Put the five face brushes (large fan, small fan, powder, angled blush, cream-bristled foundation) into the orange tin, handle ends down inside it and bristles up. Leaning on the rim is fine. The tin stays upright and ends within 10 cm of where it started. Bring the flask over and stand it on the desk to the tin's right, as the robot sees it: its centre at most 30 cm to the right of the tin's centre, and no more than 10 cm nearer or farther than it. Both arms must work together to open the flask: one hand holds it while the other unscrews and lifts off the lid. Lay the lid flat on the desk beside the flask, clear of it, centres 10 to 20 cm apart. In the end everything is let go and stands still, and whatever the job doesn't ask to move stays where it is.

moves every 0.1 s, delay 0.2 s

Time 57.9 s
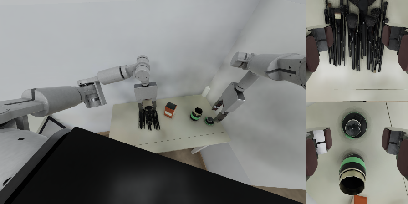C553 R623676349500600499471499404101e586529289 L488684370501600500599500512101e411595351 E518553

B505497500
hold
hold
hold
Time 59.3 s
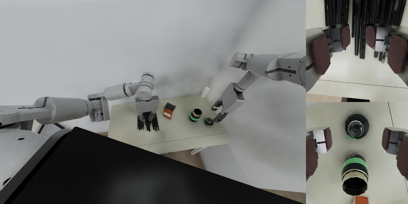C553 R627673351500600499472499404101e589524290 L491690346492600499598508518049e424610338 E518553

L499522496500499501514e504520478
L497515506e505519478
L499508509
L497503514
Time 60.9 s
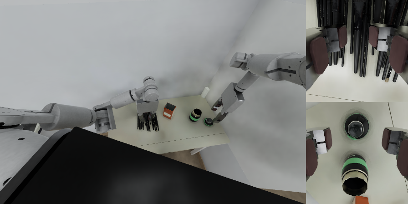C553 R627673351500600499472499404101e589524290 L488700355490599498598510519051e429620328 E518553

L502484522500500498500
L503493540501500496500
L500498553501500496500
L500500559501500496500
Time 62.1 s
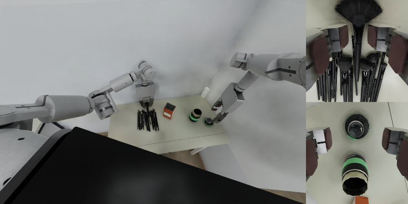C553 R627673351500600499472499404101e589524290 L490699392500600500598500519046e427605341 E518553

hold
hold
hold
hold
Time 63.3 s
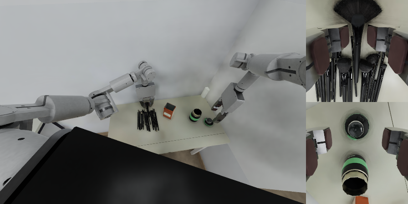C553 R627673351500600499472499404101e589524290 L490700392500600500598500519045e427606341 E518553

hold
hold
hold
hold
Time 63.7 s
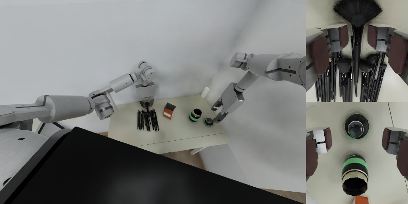C553 R627673351500600499472499404101e589524290 L490700392500600500598500519046e427606341 E518553

hold
hold
hold
hold
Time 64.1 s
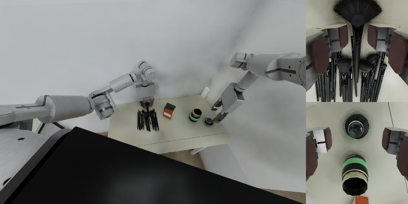C553 R627673351500600499472499404101e589524290 L490700392500600500598500519045e427606341 E518553

hold
hold
hold
hold
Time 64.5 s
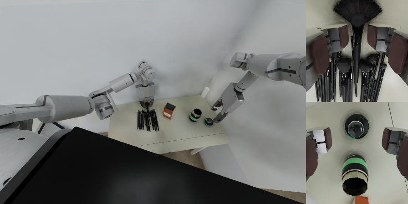C553 R627673351500600499472499404101e589524290 L490700392500600500598500519044e427606341 E518553

hold
hold
hold
hold
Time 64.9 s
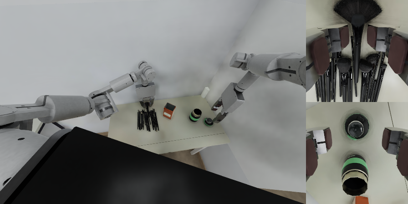C553 R627673351500600499472499404101e589524290 L490700392500600500598500519045e427606341 E518553

hold
hold
hold
hold
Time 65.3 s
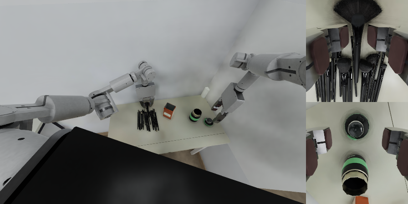C553 R627673351500600499472499404101e589524290 L490700392500600500598500519045e427606341 E518553

hold
hold
hold
hold
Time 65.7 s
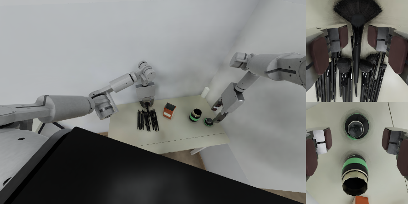C553 R627673351500600499472499404101e589524290 L490700392500600500598500519046e427606341 E518553

hold
hold
hold
hold
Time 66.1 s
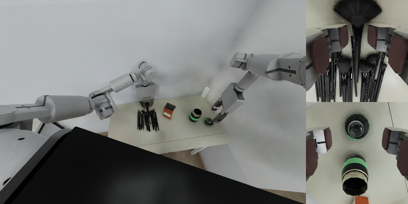C553 R627673351500600499472499404101e589524290 L490700392500600500598500519045e427606341 E518553

hold
hold
hold
hold
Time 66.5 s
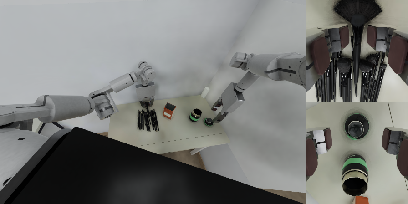C553 R627673351500600499472499404101e589524290 L490700392500600500598500519044e427606341 E518553

hold
hold
hold
hold
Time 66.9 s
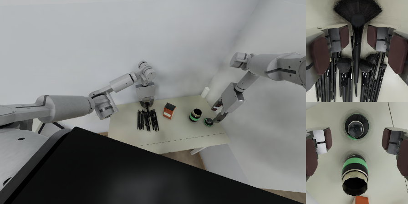C553 R627673351500600499472499404101e589524290 L490700392500600500598500519045e427606341 E518553

hold
hold
hold
hold
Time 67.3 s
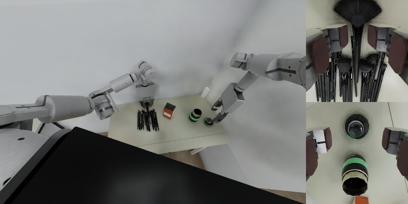C553 R627673351500600499472499404101e589524290 L490700392500600500598500519046e427606341 E518553

hold
hold
hold
hold
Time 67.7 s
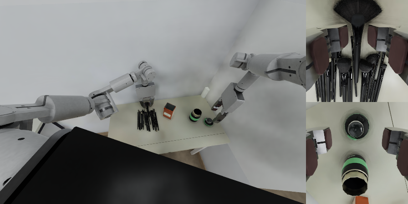C553 R627673351500600499472499404101e589524290 L490700392500600500598500519045e427606341 E518553

hold
hold
hold
hold
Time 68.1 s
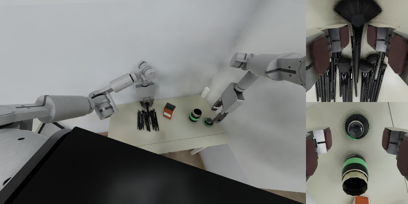C553 R627673351500600499472499404101e589524290 L490700392500600500598500519044e427606341 E518553

hold
hold
hold
hold
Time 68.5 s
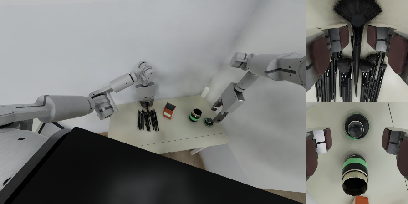C553 R627673351500600499472499404101e589524290 L490700392500600500598500519045e427606341 E518553

hold
hold
L500503501501501499500
L500506502
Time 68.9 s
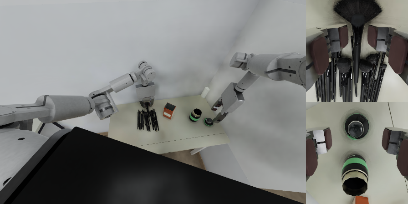C553 R627673351500600499472499404101e589524290 L490700392500600500598500519046e427606341 E518553

L500507500
L500505500
L500503500500500500491
L499502500500500500493
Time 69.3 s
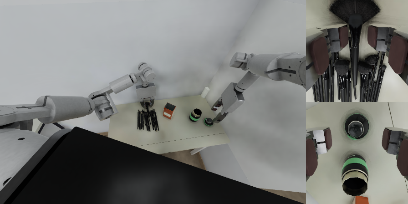C553 R627673351500600499472499404101e589524290 L491701392502600501598498518045e427607340 E518553

L500501500500500500496
L500502499500500500491
L500502500500500500496
hold
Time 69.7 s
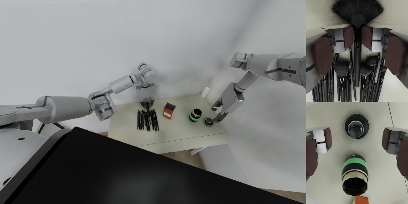C553 R627673351500600499472499404101e589524290 L491702392502600501598498518027e427607340 E518553

L500501500500500500493
L500502500
L500501500500500500505
hold
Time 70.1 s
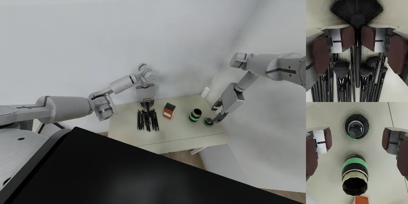C553 R627673351500600499472499404101e589524290 L491703392502600501598498518016e427607340 E518553

hold
hold
hold
hold
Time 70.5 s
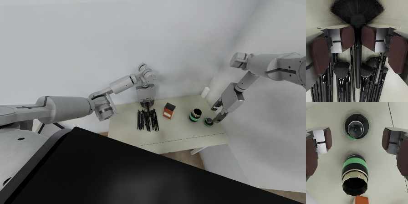C553 R627673351500600499472499404101e589524290 L491703392502600501598498518017e427607340 E518553

L499496500
L500491500
L501482500500501500500
L501476499
L506474499500510500500
L509475497500519500500
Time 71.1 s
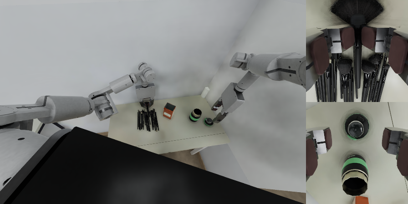C553 R627673351500600499472499404101e589524290 L490700391500600500599500517017e427606341 E518553

L513473496501527500500
L516473494501533500500
L518468492502537496500
L520462492503539492500
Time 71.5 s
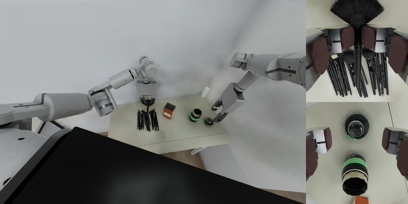C553 R627673351500600499472499404101e589524290 L494689389501600500599499485017e427601344 E518553

L519459492506538487500
L520458491508538483500
L519458491511537482500
L518458491513536481500
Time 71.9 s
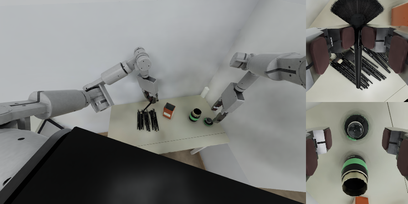C553 R627673351500600499472499404101e589524290 L503673386517599503572490432017e419598347 E518553

L522456489512532477500
L524455488510526473500
L526456486506518468500
L527457485502512465500
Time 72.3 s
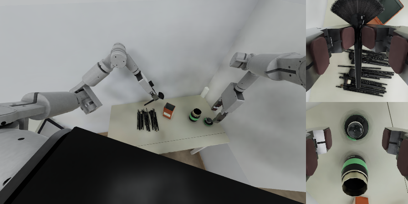C553 R627673351500600499472499404101e589524290 L513654381550587503524490403017e400603344 E518553

L527464486502507466500
L528469487503504468500
L529484485503505474500
L530495487503506478500
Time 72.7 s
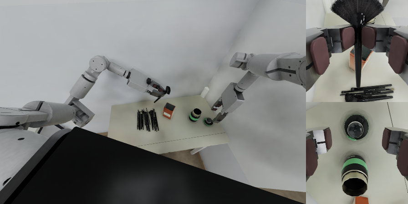C553 R627673351500600499472499404101e589524291 L526636376586551497501493400017e386619328 E518553

L528502490503505484500
L524505492502504488500
L517503494501504492500
L511502498499503496500
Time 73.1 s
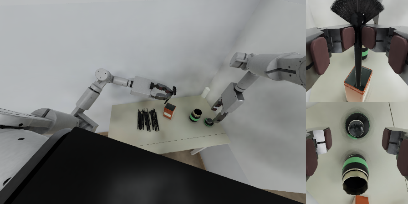C553 R627673351500600499472499404101e589524290 L538633371597525492491501400017e390630316 E518553

L505500500
L502499500
hold
hold
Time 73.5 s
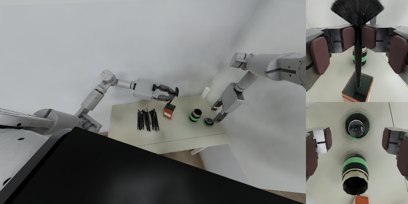C553 R627673351500600499472499404101e589524290 L542635370597519488488501401017e394631315 E518553

L501503500
L502507499
L503518498500501500500
L504527498
L500536499
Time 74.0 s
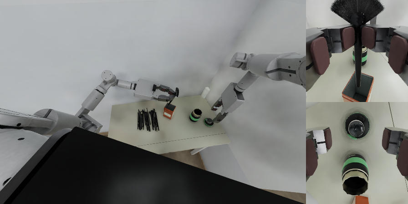C553 R627673351500600499472499404101e589524290 L543636370597519488487502401017e395632314 E518553

L496542500500501500500
L494540500
L494533501
L495526501
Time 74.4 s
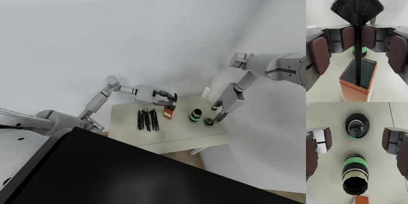C553 R627673351500600499472499404101e589524290 L542652370597520487486503401017e398633312 E518553

L496522501
L497516500
L498511500
L499505501500500500518
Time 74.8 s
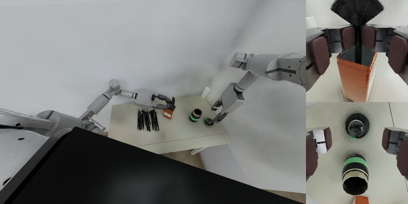C553 R627673351500600499472499404101e589524290 L540663370597520487486503401017e399634311 E518553

L499501501500500500518
L498499500500500500516
L498499500500500500510
hold
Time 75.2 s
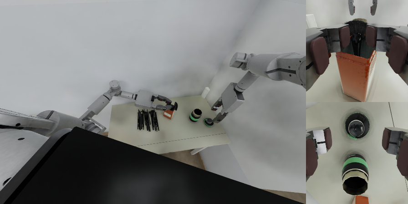C553 R627673351500600499472499404101e589524290 L540665370597520487486502401039e399634311 E518553

hold
hold
hold
hold
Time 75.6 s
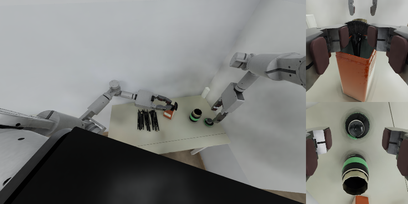C553 R627673351500600499472499404101e589524290 L539665370597519487486502401045e399634311 E518553

hold
hold
hold
hold
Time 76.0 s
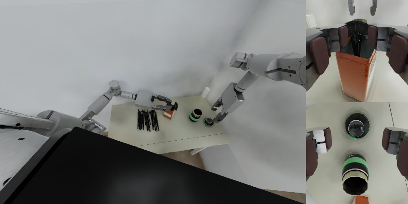C553 R627673351500600499472499404101e589524290 L539665370597519487486502401046e399634311 E518553

hold
hold
L496498501
L492495501
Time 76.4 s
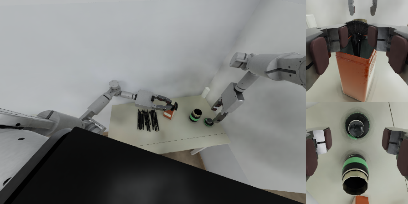C553 R627673351500600499472499404101e589524290 L539665370597519487486502401045e399634311 E518553

L482491503499499500500
L474488504
L468487503497498502500
L464487501495497504500
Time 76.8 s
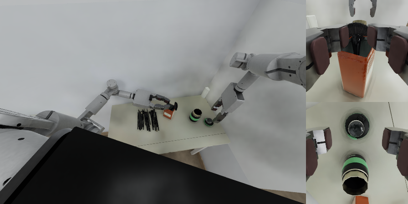C553 R627673351500600499472499404101e589524290 L534663371597519487487501401044e396634310 E518553

L469497491488497513507
L475507481480496521507
L481511475478495526508
L484515473477494528508
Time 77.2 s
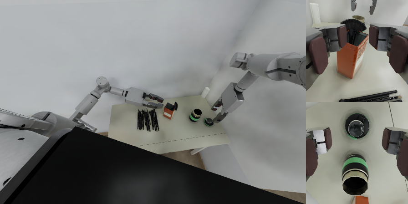C553 R627673351500600499472499404101e589524290 L521659368595530488493483402051e385632309 E518553

L486513473478493529508
L486513474479491530507
L487512475481489531508
L487512474483488532506
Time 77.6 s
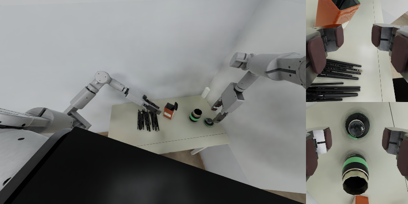C553 R627673351500600499472499404101e589524290 L514667356577561480519449416064e381625319 E518553

L488512474487485532509
L489512475490483532506
L489512473495481531508
L490512474499479530507
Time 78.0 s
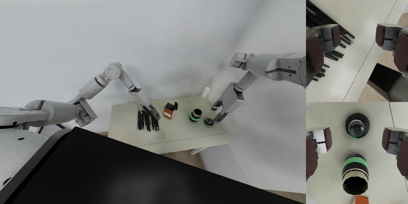C553 R627673351500600499472499404101e589524290 L507673344545585474562449440077e395615334 E518553

L489513472502477528509
L489513473505475526506
L489514472507475524508
L490514471508476523506e563512468
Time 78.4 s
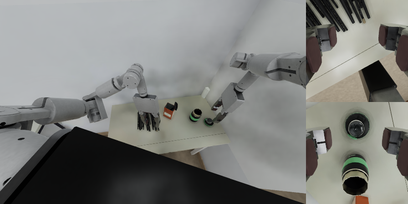C553 R627673351500600499472499404101e589524290 L501679332511598482594483470089e419612338 E518553

L492515475508479518506e552518462
L495517475507483513500
L496521486506489507500
L498523493505495502500
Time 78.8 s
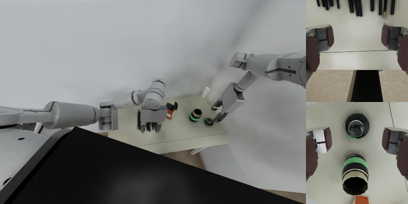C553 R627673350500600499472499404101e589524290 L498686323486599493599515505099e440615328 E518553

L498518497503498500500e499518480
L498513498e501516479
L500507496
L500501498
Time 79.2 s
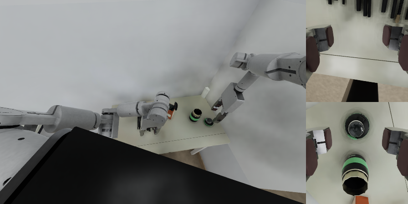C553 R627673351500600499472499404101e589524290 L495694321481598498597519514100e442621321 E518553

hold
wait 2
L501503500
L502505501
L503508501
